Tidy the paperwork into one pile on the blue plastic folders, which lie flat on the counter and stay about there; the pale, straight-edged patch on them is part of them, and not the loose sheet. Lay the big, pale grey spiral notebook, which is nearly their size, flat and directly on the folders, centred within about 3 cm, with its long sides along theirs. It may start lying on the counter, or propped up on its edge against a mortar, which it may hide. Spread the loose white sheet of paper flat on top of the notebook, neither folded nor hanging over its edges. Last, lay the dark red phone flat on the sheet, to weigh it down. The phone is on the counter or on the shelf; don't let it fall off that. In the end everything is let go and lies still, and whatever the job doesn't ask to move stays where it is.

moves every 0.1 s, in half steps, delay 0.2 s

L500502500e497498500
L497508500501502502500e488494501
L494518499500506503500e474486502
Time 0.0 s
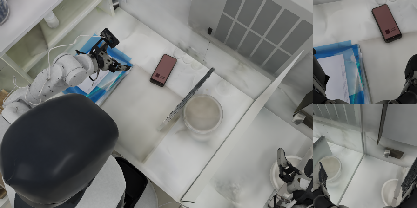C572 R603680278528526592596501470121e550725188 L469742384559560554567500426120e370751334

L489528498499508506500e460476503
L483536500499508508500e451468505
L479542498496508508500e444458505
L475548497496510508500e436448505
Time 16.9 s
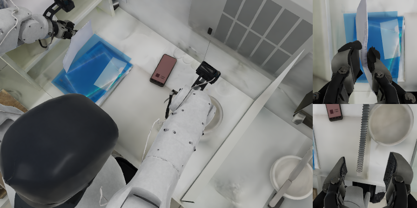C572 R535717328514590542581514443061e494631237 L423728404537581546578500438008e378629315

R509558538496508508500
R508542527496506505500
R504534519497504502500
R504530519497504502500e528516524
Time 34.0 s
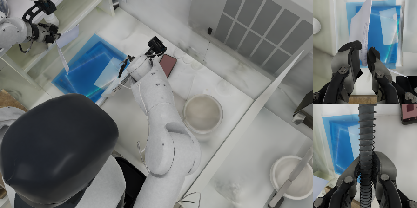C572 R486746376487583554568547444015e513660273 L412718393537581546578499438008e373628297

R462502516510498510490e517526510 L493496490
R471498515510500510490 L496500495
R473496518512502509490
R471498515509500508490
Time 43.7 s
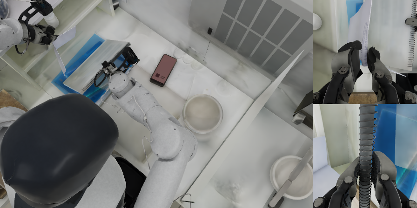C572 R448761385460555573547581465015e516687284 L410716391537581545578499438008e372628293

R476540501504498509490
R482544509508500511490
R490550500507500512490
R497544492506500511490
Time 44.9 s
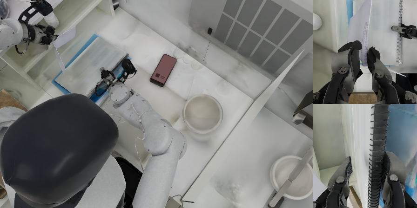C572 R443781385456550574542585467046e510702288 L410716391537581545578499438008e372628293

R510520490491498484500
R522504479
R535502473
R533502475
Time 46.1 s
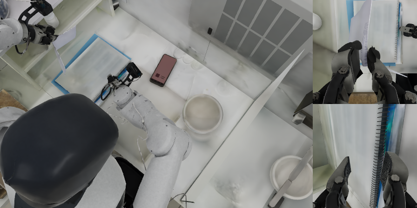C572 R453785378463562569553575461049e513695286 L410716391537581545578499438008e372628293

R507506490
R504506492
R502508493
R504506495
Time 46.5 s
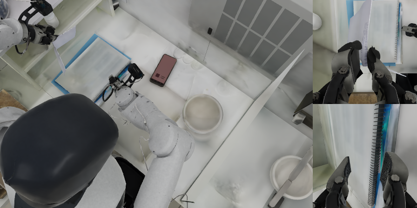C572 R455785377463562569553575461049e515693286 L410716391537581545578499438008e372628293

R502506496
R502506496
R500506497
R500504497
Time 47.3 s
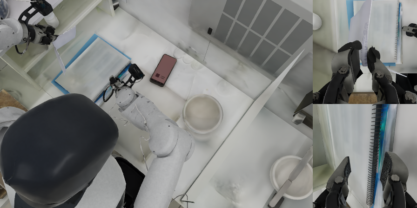C572 R455785376464563569554575460049e515693286 L410716391537581545578499438008e372628293

hold
hold
hold
hold
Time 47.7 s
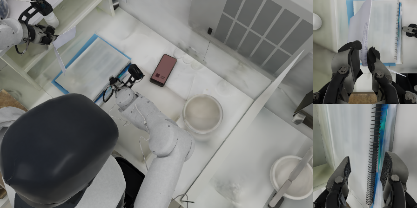C572 R455785376464563569554575460049e515693286 L410716391537581545578499438008e372628293

hold
hold
hold
hold
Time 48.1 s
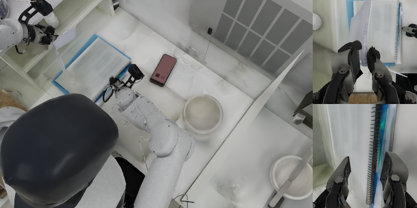C572 R455785376463563569554575460049e515693286 L410716391537581545578499438008e372628293

hold
hold
hold
hold
hold
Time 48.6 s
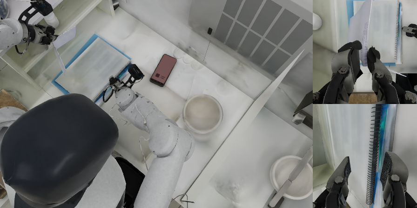C572 R455785376463563569554575460049e515693286 L410716391537581545578499438008e372628293

hold
hold
hold
hold
hold
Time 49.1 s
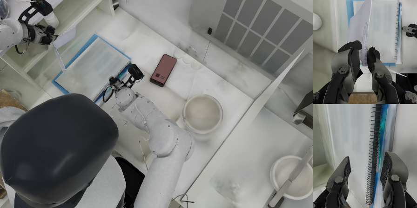C572 R455785376463563569554575460049e515693286 L410716391537581545578499438008e372628293

hold
hold
hold
hold
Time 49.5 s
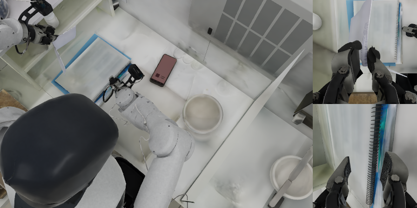C572 R455785376463563569554575460049e515693286 L410716391537581545578499438008e372628293

hold
hold
hold
hold
hold
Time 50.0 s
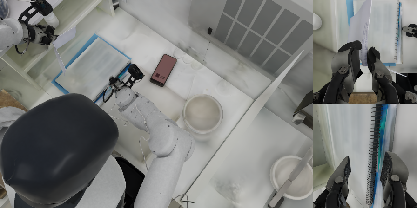C572 R455785376463563569554575460049e515693286 L410716391537581545578499438008e372628293

hold
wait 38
R498492481510500503500 L494528499
R498486461521502504500 L492558499
R501492459515502504500 L491562494
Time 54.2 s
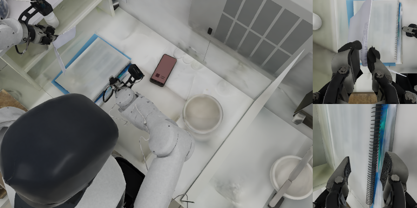C572 R455785376463561570553575462049e515693285 L409717391537581546578500438008e372628294

R500492457515500504500 L490562493
R502482456522502506500 L489568496
R501492459515502504500 L491560492
R501492459515500504500 L494560495
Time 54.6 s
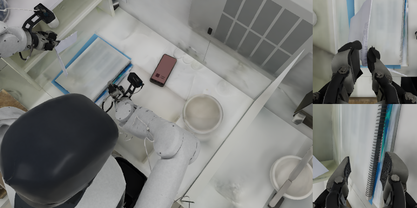C572 R454781368463549579551582473049e519692284 L407728391537581546578500437008e370629301

R501482454522502506500 L494568502
R503492460515502504500 L496558498499500498494
R497494457516500505500 L509554508
R498486451523502507500 L521558522
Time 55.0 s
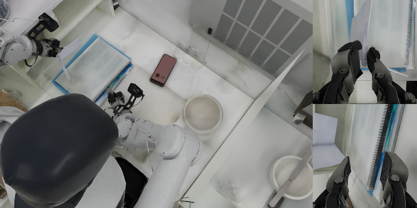C572 R454778360462536585548586485049e520692283 L406740391537581546578500437008e368631311

R495498456514500505500 L520542517
R496506481 L527538519
R500502497 L540542530
L536536521
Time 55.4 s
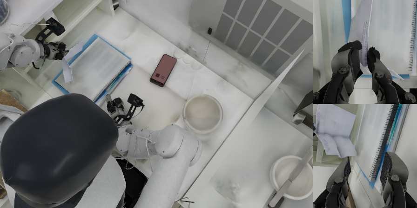C572 R454776352462524589545589495049e520694283 L410750395537581546578500438008e367635322

L540536507
L550544503
L546538498
L543538490
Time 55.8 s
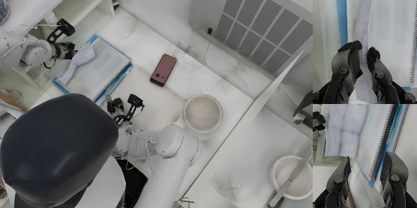C572 R454776352462524589545589495049e520694283 L417758398537581547578500438008e368641332

L548544487
L541540481
L540542477
L547548477
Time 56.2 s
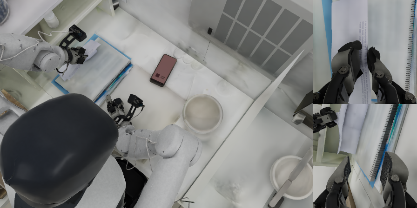C572 R454776352462524589545589495049e520694283 L425765397537580547578500438008e370646340

L542542476
L540542477
L541544479
L536540478
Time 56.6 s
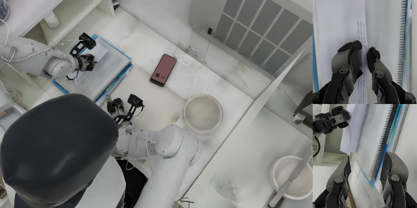C572 R454776352462524589545589495049e520694283 L434774393537580546578500438008e374654349

L526536481
L521532484
L516528485
L512522489
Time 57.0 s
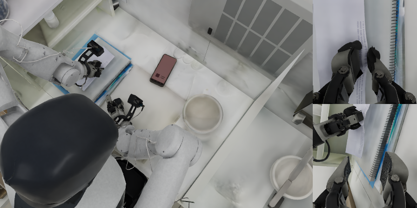C572 R454776352462524589545589495049e520694283 L441782389537580546578500438008e378661355

L510516493
L509514496
L508512497
L505510496
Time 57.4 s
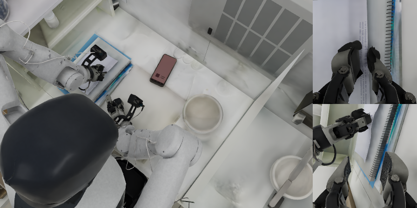C572 R454776352462524589545589495049e520694283 L443786386537581546578499438008e381665358

L506508498
L508510497
L508510497
L504506499
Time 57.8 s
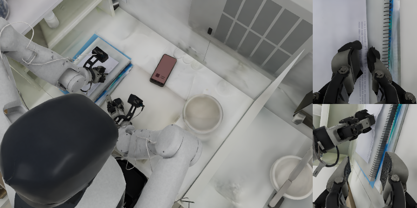C572 R454776352462524589545589495049e520694283 L444788385537581546578499438008e382667359

hold
hold
hold
hold
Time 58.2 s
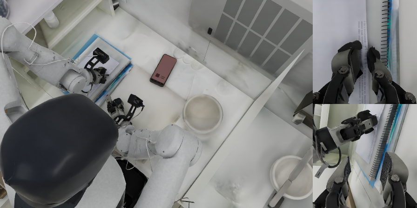C572 R454776352462524589545589495049e520694283 L445789385537581546578499438008e383668360

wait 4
L500498500500500500524
L500498500500500500524
L500500500500500500517
hold
hold
hold
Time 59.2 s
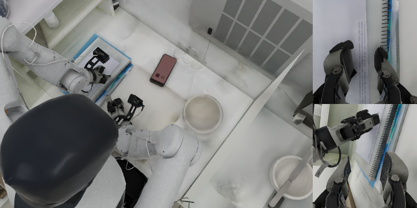C572 R454776352462524589545589495049e520694283 L445789385537580546578499438030e383668360

hold
L496488501
L494476502
L511446514498500501540
L528424524498500501540
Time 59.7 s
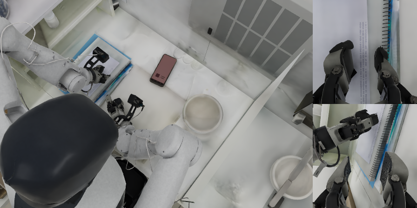C572 R454776352462524589545589495049e520694283 L445788385537581546578500438030e383667360

L555444526500496500540
L572480518497494502537
L578500511494496505524
L548502507497498502511
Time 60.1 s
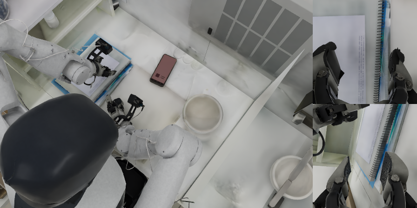C572 R454776352462524589545589495049e520694283 L451778389534583545580500440081e384660356

L548504507498498501500
L559508508495494504500
L576506510495494504500
L550504507497496502500
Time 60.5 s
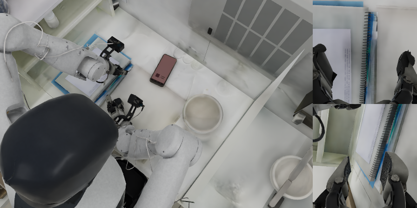C572 R454776352462524589545589495049e520694283 L462778391530585543582500443098e394662358

L550504507495498504500
L559508508494494505500
L577504512495494504500
L550504507
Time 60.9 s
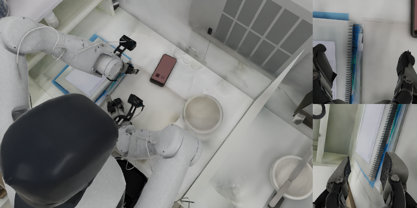C572 R454776352462524589545589495049e520694283 L474780392526588541584501446098e405664358

L550504507497496502500
L559508508494492505500
L576506510495494504500
L550504510
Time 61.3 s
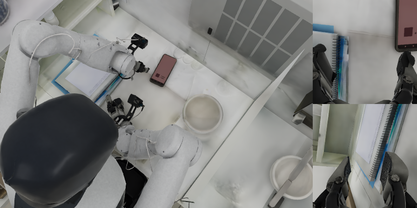C572 R454776352462524589545589495049e520694283 L485781394521590539586501450098e416668357

L549512508498496501500
L557520509495494504500
L566522508495496504500
L544514509
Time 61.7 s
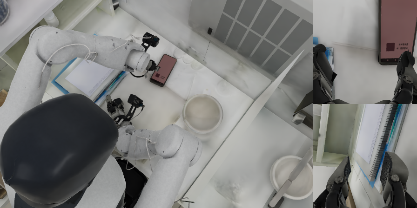C572 R454776352462524589545589495049e520694283 L497783395518591537588502453098e427673355

L535516506
L532518506
L531518504
L524514505498498501500
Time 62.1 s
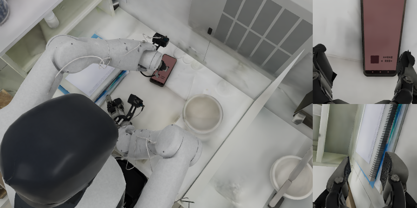C572 R454776352462524589545589495049e520694283 L506786397516592536589502454098e436681352

L518512504
L515510506
L511508504
L511508504
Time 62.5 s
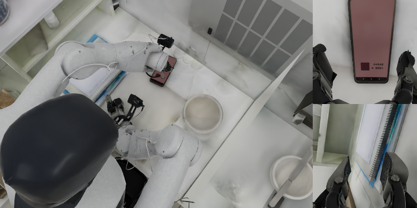C572 R454776352462524589545589495049e520694283 L511789397515593535589502455098e440686349

L509508506
L508508504e516508485
L508506504e516508485
L504502505
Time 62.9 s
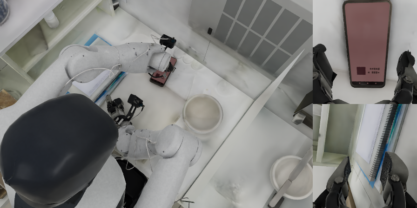C572 R454776352462524589545589495049e520694283 L514791397515593534589502455098e443689348

L499500506
hold
hold
hold
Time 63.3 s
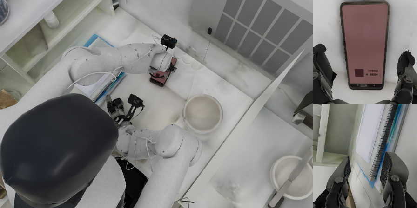C572 R454776352462524589545589495049e520694283 L514791398515592535589502455098e444690346

L498506501
L498510501
L500512500
L501512502
L500512500
L498512501500500500500
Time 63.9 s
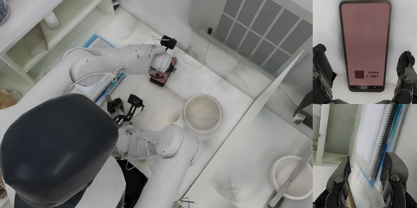C572 R454776352462524589545589495049e520694283 L514793397515593535589502455098e444691346

L500512500
L500512500e512508489
L500512500e512508489
L499506506
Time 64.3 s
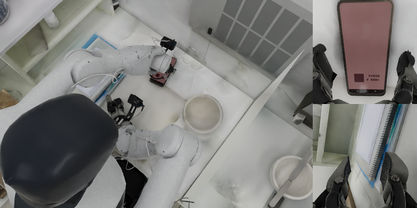C572 R454776352462524589545589495049e520694283 L514796397515593534589502455098e445693346

L500506503
L500506500
L500506500
L501506502
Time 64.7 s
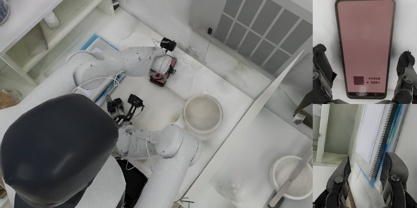C572 R454776352462524589545589495049e520694283 L514797397515593535589502455098e446694345

L501506502
L500506500
L500506500
L500506500
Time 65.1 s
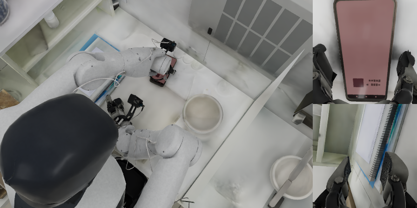C572 R454776352462524589545589495049e520694283 L514798398515593535589502455098e446695345

L501506502e508506491
L501506502e510506490
L498506501
L500500500
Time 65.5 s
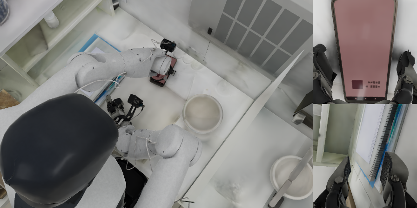C572 R454776352462524589545589495049e520694283 L514799397515593534589502455098e447696344

hold
hold
hold
L498498501500500500460
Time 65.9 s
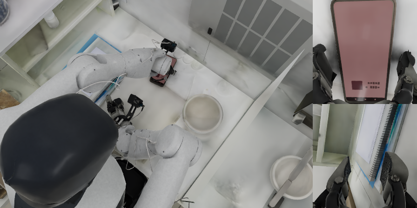C572 R454776352462524589545589495049e520694283 L515799398515593535589502455099e448696344

L498496501500500500460
L496500501500500500470
L496502501500500500476
L496502501500500500476
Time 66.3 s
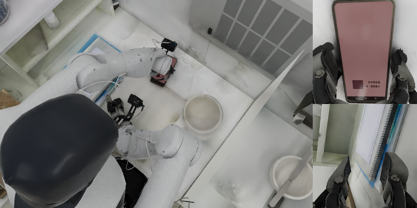C572 R454776352462524589545589495049e520694283 L515799398516592535589502455080e448696343

L497502500500498500476
L497502500
hold
hold
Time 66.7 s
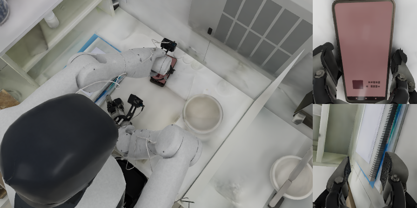C572 R454776352462524589545589495049e520694283 L515799398516592535589502455080e447695344

L482462499
L466420498
L455404507502502499490
L446416505
L433456501500504500490
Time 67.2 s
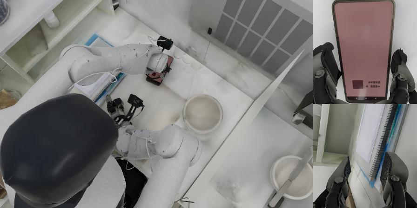C572 R454776352462524589545589495049e520694283 L509791397515593534589502455080e443685346

L433478501502506499490
L428492502500506500490
L430492503500506500490
L429492506503506500490
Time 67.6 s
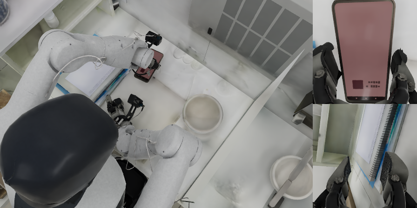C572 R454776352462524589545589495049e520694283 L497783397516593534588502453080e435671349

L430492503503506500490
L431492502500504500490
L430492503500504500490
L429492506502506499490
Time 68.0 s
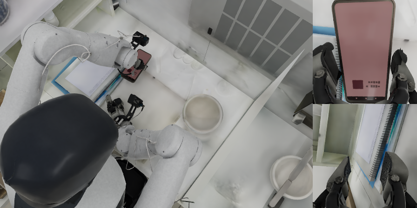C572 R454776352462524589545589495049e520694283 L481783396518593533585502448080e424663352

L428494504502506499490
L428494504503504500490
L430494503501504502490
L431494505500504500490
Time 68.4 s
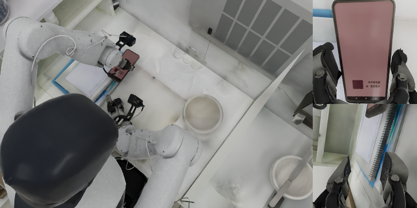C572 R454776352462524589545589495049e520694283 L466783396519593532583502444080e415659353

L429494506502504499490
L428494504502504499490
L430498503500504500490
L431502505503504500490
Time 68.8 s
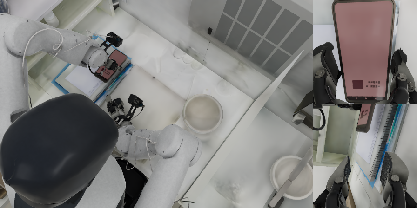C572 R454776352462524589545589495049e520694283 L451783396520593531581502441080e406655353

L436504505503504500490
L462500503
L475508507
L479516506
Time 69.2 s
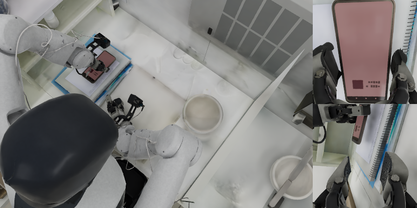C572 R454776352462524589545589495049e520694283 L438784395521593530579503438080e400654353

L472520503
L480516503
L485512504
L488508504
